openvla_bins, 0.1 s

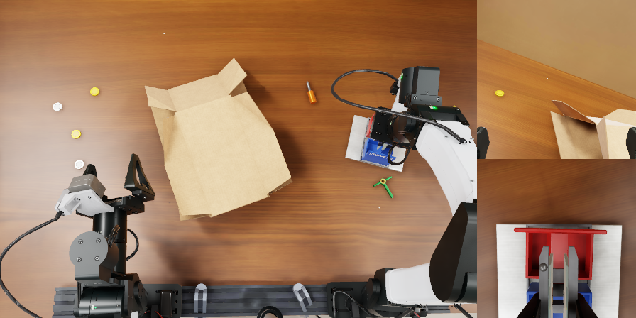R 327 -62 878, 11 -2 99, 96 26 -10, 22. L -231 13 740, -7 -93 37, 94 -19 -29, 92. Camera 896, 0 -30 -95

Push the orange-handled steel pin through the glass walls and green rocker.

128 128 128 128 128 129 0 128 128 128 128 128 128 255
